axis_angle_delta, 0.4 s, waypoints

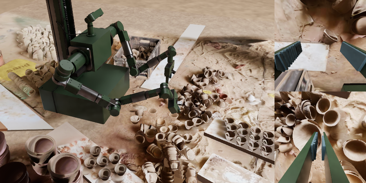R 651 -10 139, 33 35 -88, 23 -93 -29, 8. L 475 395 128, 0 0 -100, -2 -100 0, 86. Camera 873 -1470 1294, -28 78 -56, 94 34 0

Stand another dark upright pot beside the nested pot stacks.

right position: -10.5 -9.3 2.1; rotation: -0.25 0.48 0.84 1.7; gripper: 0.0
left position: -0.1 -0.2 -0.1
